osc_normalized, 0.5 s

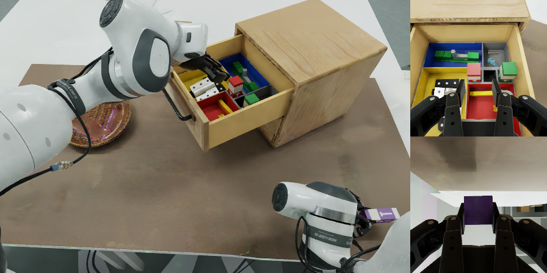R 286 -463 76, 7 -87 -49, 100 8 1, 33. L 575 -20 347, 36 -60 -72, -86 -51 -1, 44. Camera -2 -3 862, 57 3 -82, 5 -100 0

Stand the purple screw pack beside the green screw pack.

[0.083, 0.217, 0.334, 0.202, -0.215, -0.048, 0.52, -0.032, 0.092, 0.051, -0.092, 0.111, 0.140, -0.01]
